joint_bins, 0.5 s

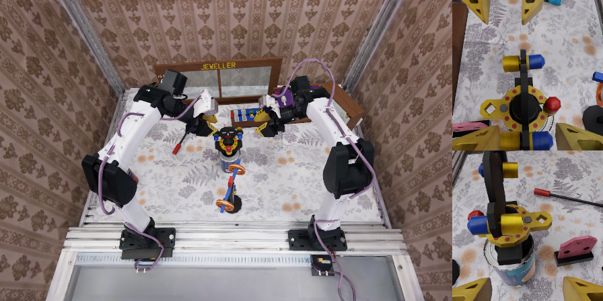R joints 9 103 92 -62 -60 -68, 347 -96 237, -2 87 -48, 100 -1 -5, 45. L joints -25 98 102 -67 45 53, 313 54 283, 2 -77 -63, -100 -5 3, 35. Camera -172 -22 947, 50 4 -86, 2 -100 -4

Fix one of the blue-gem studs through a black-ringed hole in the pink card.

126 128 117 138 125 126 125 127 129 129 127 127 128 93
